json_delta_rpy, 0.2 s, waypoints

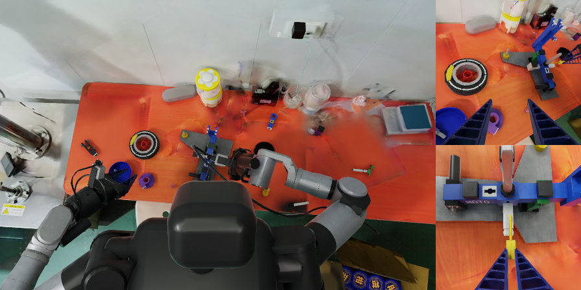R 346 -82 77, 30 43 -85, 95 -24 22, 11. L 276 278 207, 66 -56 -50, -48 -83 29, 49. Camera 41 -34 1244, 31 0 -95, -1 -100 0

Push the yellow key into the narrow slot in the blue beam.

{"right": {"position": {"x": -1.0, "y": 1.3, "z": -5.8}, "rotation": {"roll": 0.0, "pitch": 0.1, "yaw": 0.0}, "grip": 0.00}, "left": {"position": {"x": 0.0, "y": -0.1, "z": 0.1}, "rotation": {"roll": 0.0, "pitch": 0.0, "yaw": 0.1}, "grip": 0.49}}
